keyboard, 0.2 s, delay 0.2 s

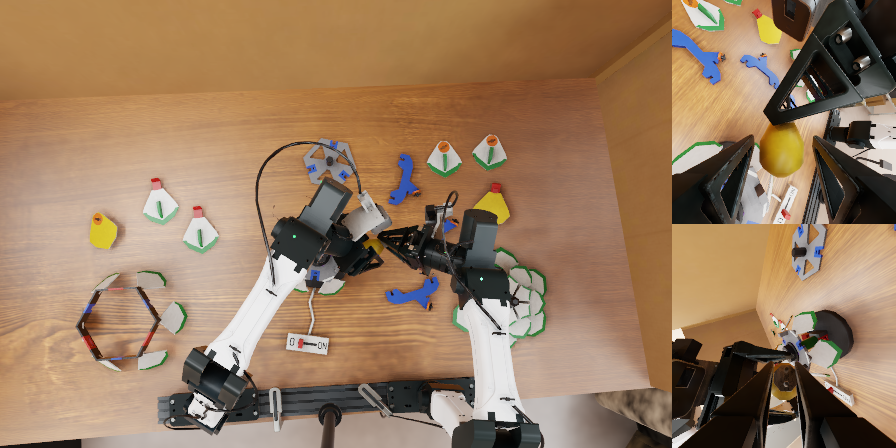R 115 915 84, -82 48 32, 36 86 -36, 21. L 78 919 62, 68 72 -12, 40 -51 -76, 61. Camera 1115, 1 99 12, 100 -1 0

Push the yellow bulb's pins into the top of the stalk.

R> x21 L> a1 f1
